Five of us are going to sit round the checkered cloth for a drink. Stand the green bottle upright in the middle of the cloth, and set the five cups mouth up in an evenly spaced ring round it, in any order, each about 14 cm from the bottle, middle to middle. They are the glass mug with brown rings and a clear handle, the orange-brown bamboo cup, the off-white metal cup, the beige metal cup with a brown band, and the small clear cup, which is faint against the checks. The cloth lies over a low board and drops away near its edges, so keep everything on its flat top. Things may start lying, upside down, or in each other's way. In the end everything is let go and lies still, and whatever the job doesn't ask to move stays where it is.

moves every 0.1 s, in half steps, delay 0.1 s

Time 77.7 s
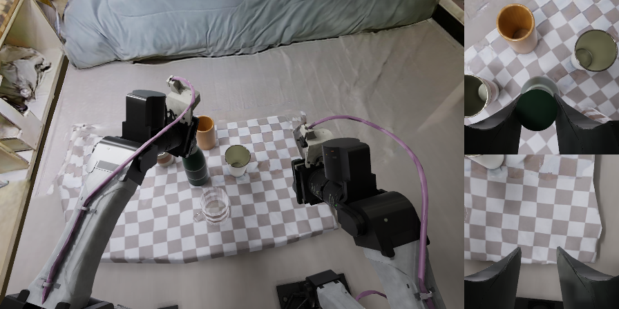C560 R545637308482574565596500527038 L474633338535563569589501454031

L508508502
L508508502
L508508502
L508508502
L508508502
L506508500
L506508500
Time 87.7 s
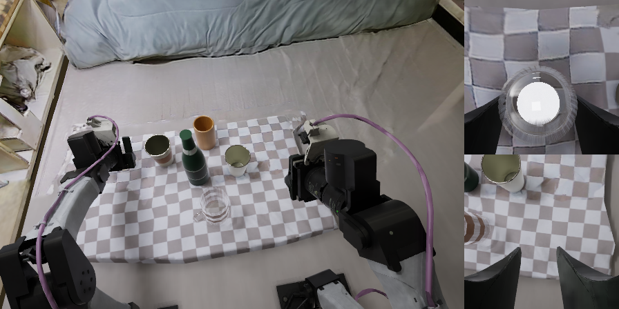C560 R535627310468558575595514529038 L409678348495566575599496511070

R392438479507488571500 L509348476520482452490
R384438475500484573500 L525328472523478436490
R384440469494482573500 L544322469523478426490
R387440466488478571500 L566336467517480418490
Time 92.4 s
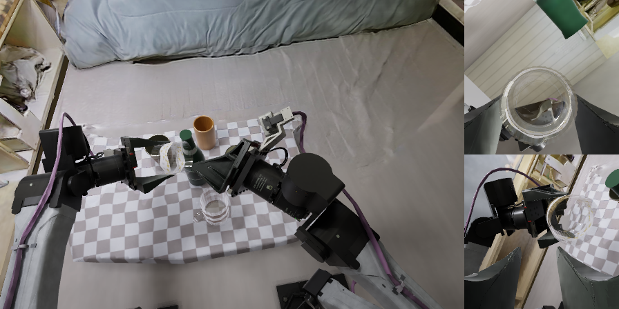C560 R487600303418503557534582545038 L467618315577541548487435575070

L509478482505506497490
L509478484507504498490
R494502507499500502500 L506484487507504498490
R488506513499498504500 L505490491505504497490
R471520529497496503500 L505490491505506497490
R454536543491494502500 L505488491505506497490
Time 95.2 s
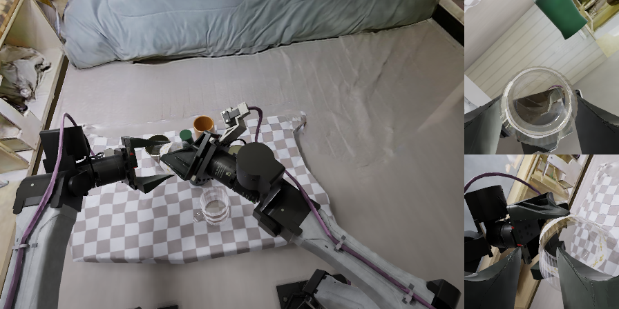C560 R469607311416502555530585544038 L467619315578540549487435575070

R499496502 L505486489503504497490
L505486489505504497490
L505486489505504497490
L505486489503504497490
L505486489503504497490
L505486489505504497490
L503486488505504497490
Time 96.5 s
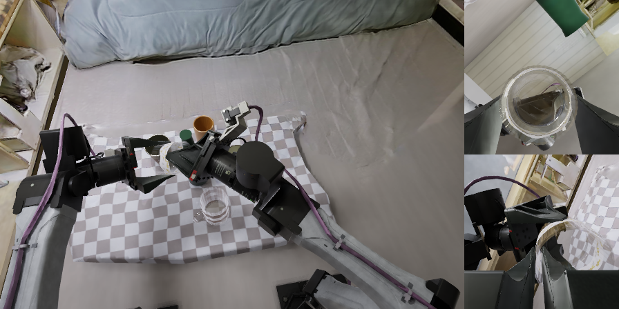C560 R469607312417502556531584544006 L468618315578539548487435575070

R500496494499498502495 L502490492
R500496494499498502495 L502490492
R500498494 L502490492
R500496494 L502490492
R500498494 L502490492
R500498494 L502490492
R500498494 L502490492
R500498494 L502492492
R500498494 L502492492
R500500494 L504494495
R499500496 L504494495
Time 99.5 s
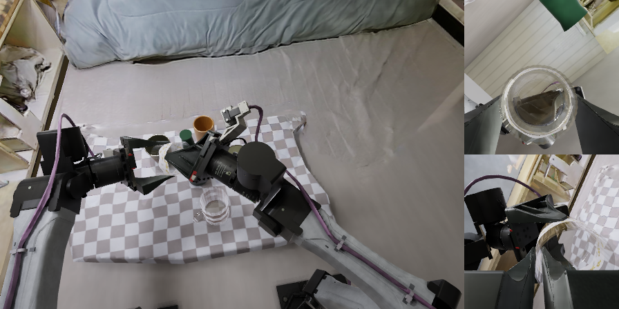C560 R469605311416500555529585544006 L469616312580537547489432572086

R501506502 L495510511493496502500
R501506502 L491518518489492503500
R501506502 L490520522487488502500
R509506505 L483520522484488504500
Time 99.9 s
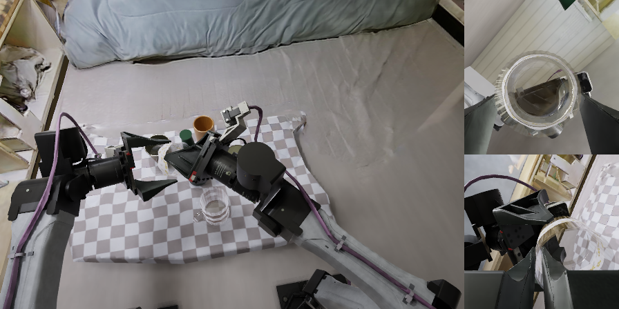C560 R469605311416500555529585544006 L469614311582534546491429570086

R517506505 L477522521484488504500
R525508507 L465520519484488504500
R529510506502500494495 L457518521486486504500
R520520502506496487495 L441514523488484505500
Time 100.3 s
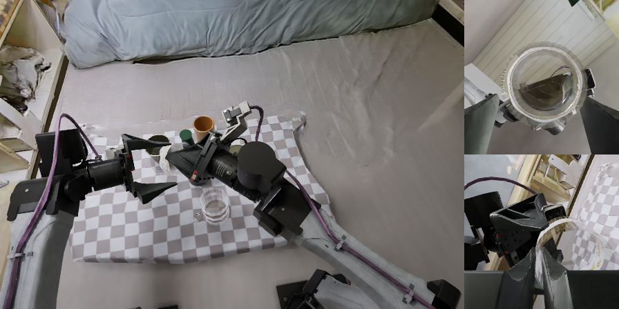C560 R471607312417503556531585542006 L468614309583534544491430571086

R506526493508492479495 L435518523488486505500
R487542488513488468495 L419522521496480515500
R474550490517484461495 L408528517505474526500
R455560489525476451495 L391532504514464546500
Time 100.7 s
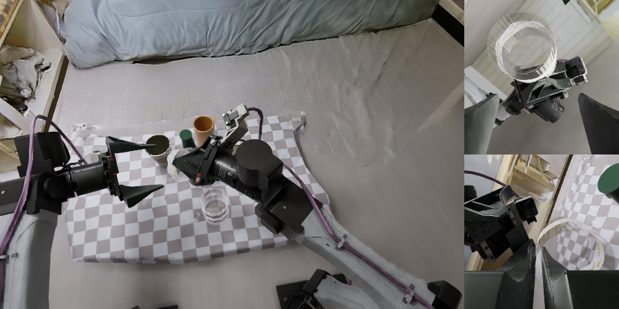C560 R470616312417516553542580542006 L459614307579535549490427568086

R446570486527470441495 L380534491518458559500
R440580483533462437495 L374538474520454574500
R439582487537458436495 L370548467514454581500
R441584489541452437495 L367566464502454586500
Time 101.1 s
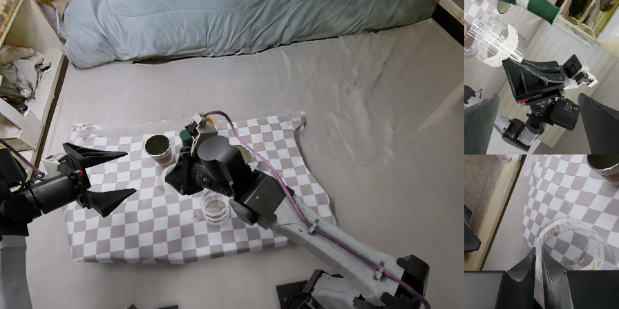C560 R461633307419543539559559556006 L444613301556543570504413550086

R442586492542448439495 L363578463494454586500
R445586495544444442495 L362584458485456589500
R447588495541442443495 L361584450478458590500
R451582496540440449495 L358582443470462589500
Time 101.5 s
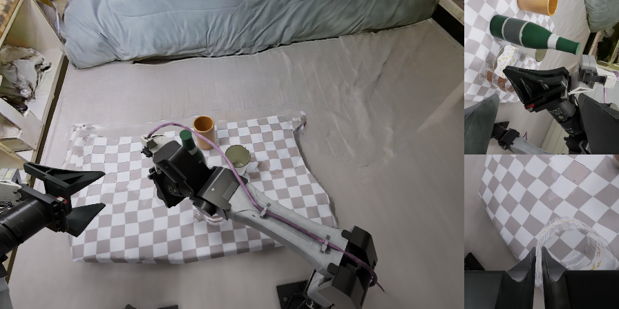C560 R452651303430567525556529578006 L429619294522555581535418546086

R451578498538438455495 L356582438462464589500
R456570500534442462495 L354580429455466585500
R460564501530446469495 L354578421450466579500
R472558504524458476495 L359570418446468572500
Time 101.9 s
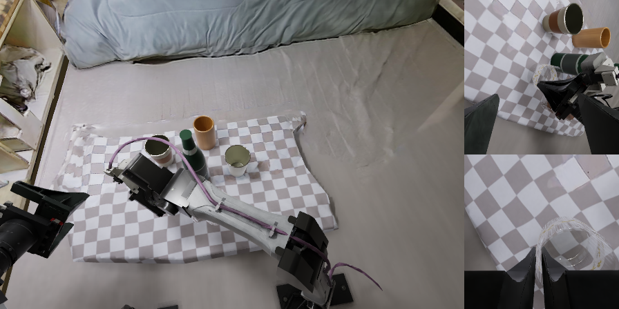C560 R445666301442580516535507593006 L414627285488565575561445557086

R479556507516468480495 L367562418446470564500
R488548507508480486495 L381554422447470554500
R491542508505486489495 L393548423450472544500
R496530507502492492495 L408540430455472535500
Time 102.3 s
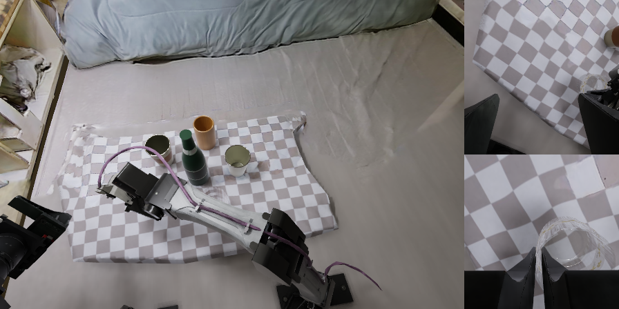C560 R443675301449585513525500597006 L401632276465570563571476566086

R494520507502494494495 L419536435459472528500
R494510507502494499495 L434530446467474520500
R492504506504494501495 L445526453473474513500
R494502505502494501495 L455520462479474507500
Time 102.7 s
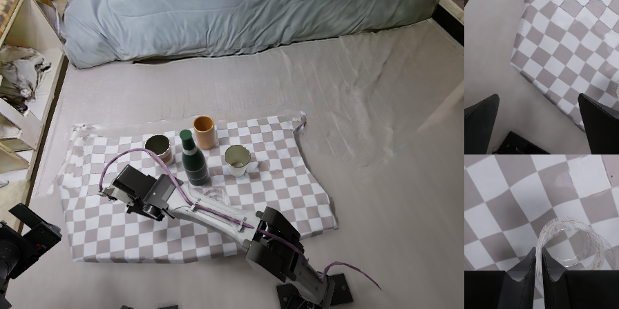C560 R443677301451586512524500597006 L395635271456571554573493568086

R494502505 L461518468482474503500
R494502505 L465518471485474500500
R494502505 L467516472487474501500
R494502505 L468516474488474499500
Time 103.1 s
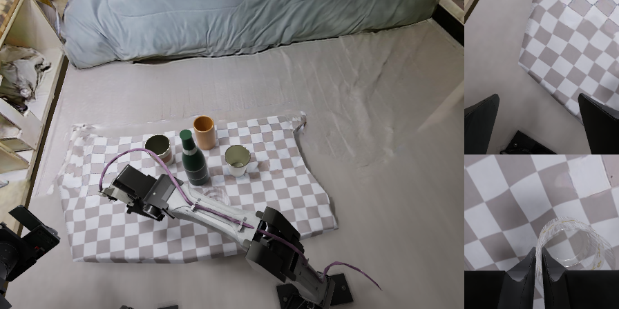C560 R443677301451586512524500597006 L394635270454572553573496568086

R494502505 L468516474488474499500
R494502505 L468516474488474499500
R494502507 L468516474488474499500
R496500505 L468518474488474499500
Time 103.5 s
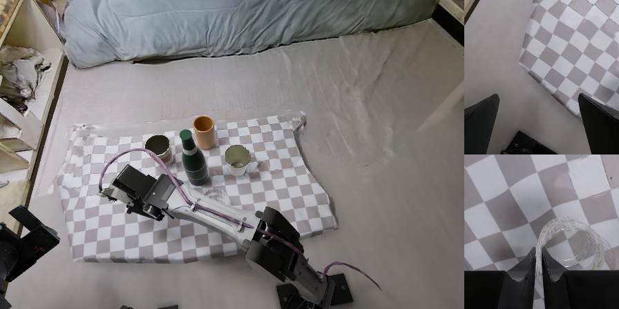C560 R443677301451586512522499597006 L394635270454572553573496568086

L468516474488474499500
L468516474488474499500
L468516474488472499500
L470516475490472499500
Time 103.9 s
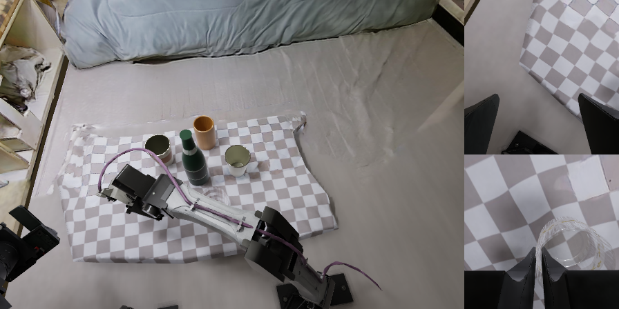C560 R443677301451586512522499598006 L394635270454572553573497568086

L470516475490472499500
L469516477490474497500
L469518477490474497500
L469518477488474497500
L471518477488474497500
L471518477490474497500
L471518477490474497500
L471518477488474497500
L471518477488474497500
L471518477490474497500
L471518477490474497500
L471518477488474497500
R499500498500500500533 L471516477490474497500
R500500500500500500533 L471516477490474497500
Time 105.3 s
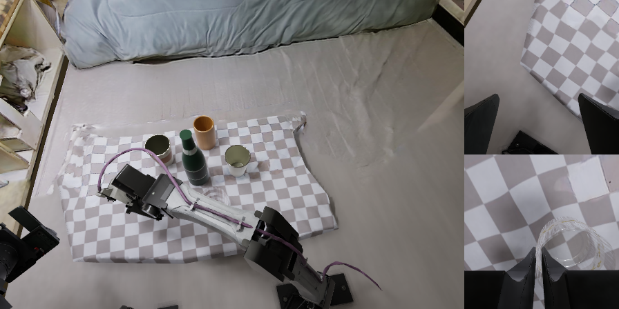C560 R442677301450586512521499598014 L394635270454572552573497568086

R500502500500500500523 L471516477490474497500
L471516477490474497500
L471516477490474497500
L473516480490476497500
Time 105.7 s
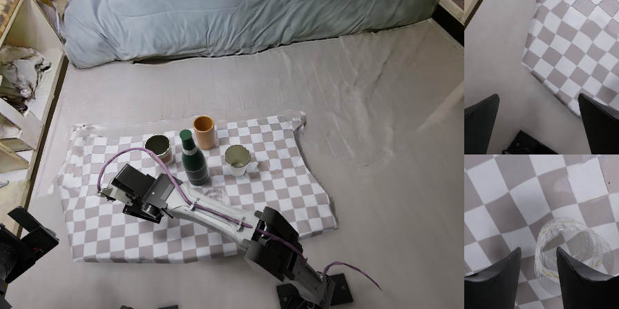C560 R442677301450586512521499598037 L393635269452572550571498570086

L477514485490480497500
R501496498 L485510487494486498500
R502490499 L491506489496490501500
R500476500 L492504491496492501500
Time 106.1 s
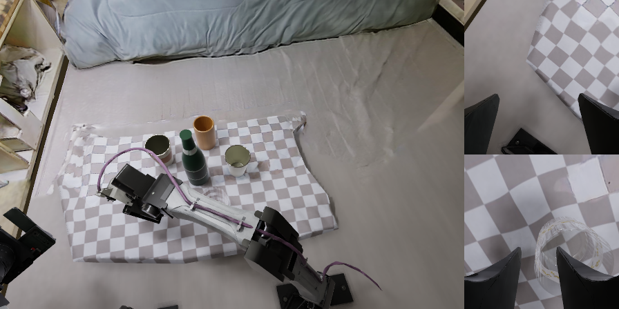C560 R442677301451586512521499598037 L391637268451573547567498574086

R498466501 L492504491496492501500
R496452501 L492504491496492499500
R498446501 L494504492496492499500
R509440505501504502500 L494504492496492499500
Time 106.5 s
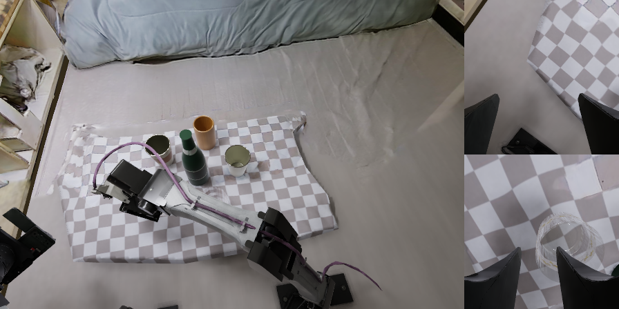C560 R443669301451586512521499598037 L391637268450573546567499574086

R519434507501506502500 L494504492496492499500
R551424512501510502500 L494504492496494501500
R575404522504516507500 L494504492496494501500
R607388525505522510500 L493504494496494499500
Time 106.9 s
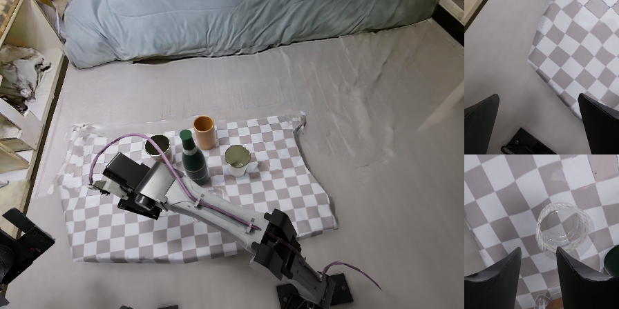C560 R448663302453588512524499597037 L391637268450574546566499575086

R631374521507526512500 L495504494496494499500
R642384514507530510500 L495504494
R647408509506532508500 L495502494
R652434506505536506500 L497502495
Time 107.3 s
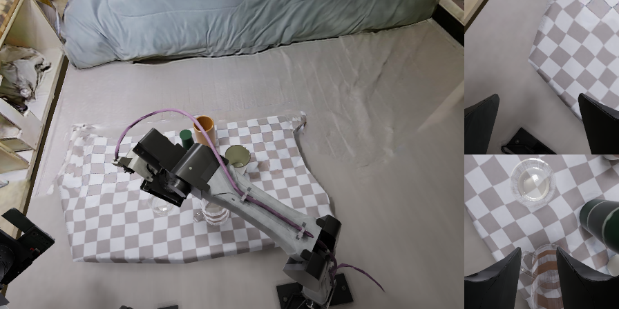C560 R468644306449584521536498593037 L390637268450574545566499575086

R657448505503538505500 L497502495
R662456503505544506500 L497502495
R660462500504546507500 L497502495
R662472494506550508500 L497502495
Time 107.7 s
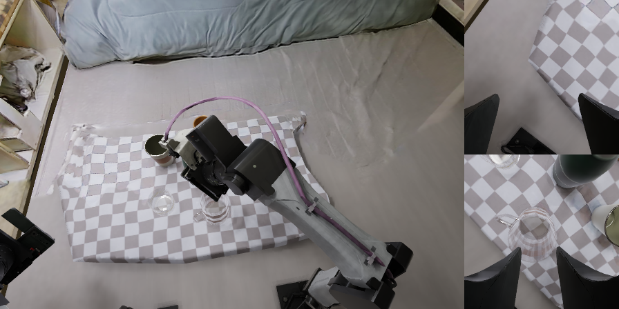C560 R493636308452581532554499584037 L390637268449574545566499576086

R660482492506552508500 L497502497
R656494486508554509500
R651502487508558509500
R634508491508556509500
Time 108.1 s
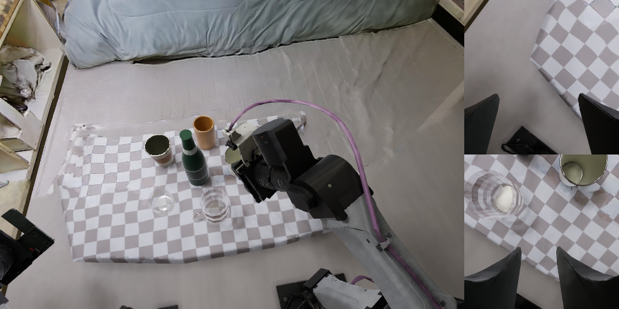C560 R520634307459578548576499566037 L390637267449575543565500576086

R620512495509556507500
R600518500507550504500
R587520502505546504500
R569518505501540502500
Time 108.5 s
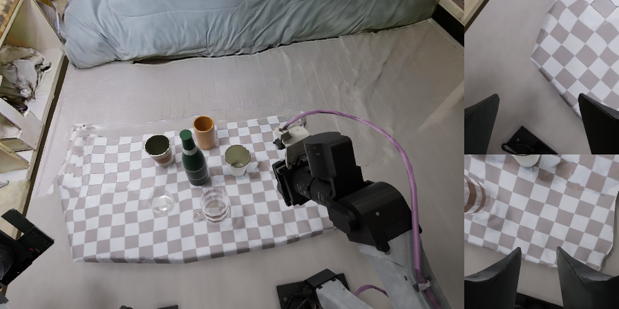C560 R535634307470574560589500546037 L390638267449575543564500577086

R559516506500534500500 L500496500
R542512506500526500500
R530510503502520501500 L500496500
R519510499502514501500 L500496500
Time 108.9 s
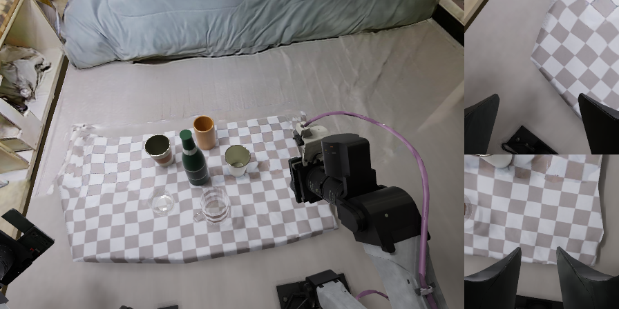C560 R543636309479574564595501531037 L390638267449575543564500577086

R514510496500510500500 L500496500
R512506493502508499500 L499496502
R512506495502508499500 L499496502
R512506495502508499500 L500496500
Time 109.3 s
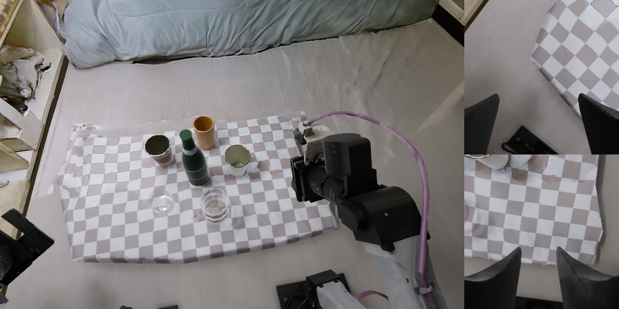C560 R544636309479574564595501530037 L390638267449575543564500577086

R510506495502506501500
R510506495502506501500
R510506495502506501500
R510506495502506501500
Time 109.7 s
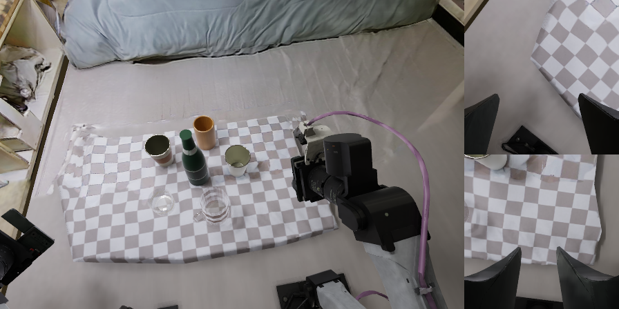C560 R544636309480574564596500530037 L390637267449575543564500577086

R508506494502506499500
R508506494
R509506492
R510506493502506501500
R508506494502506501500
R506506493
R508508494
R508508494
R506508493
R508506494
R508506494
R506506493
R508506494
R508506494
R506506493
R506506493
R508506494
R506506493
R506506493
R506506493
R508506494
R506506493
R506504493
R506504495
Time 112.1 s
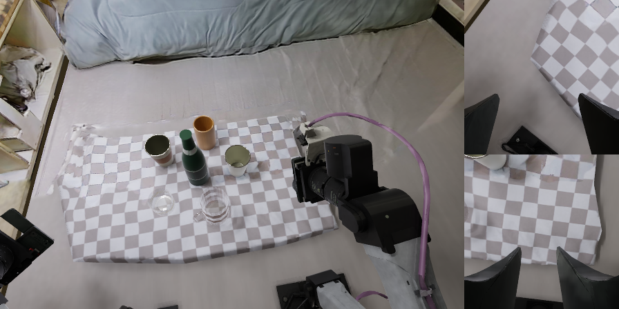C560 R545636309480574564596501529037 L390637267449575543564500577086

R507504496
R507504496
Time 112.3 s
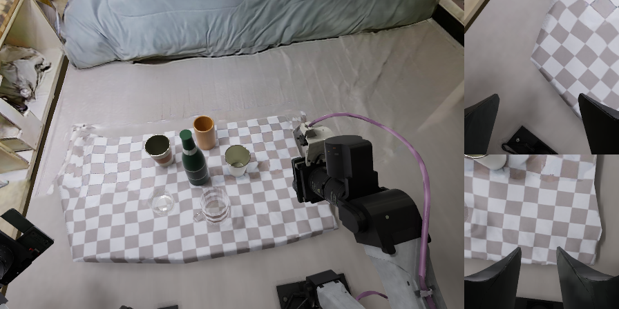C560 R545636309480574564596501529037 L390637267449575543564500577086

done
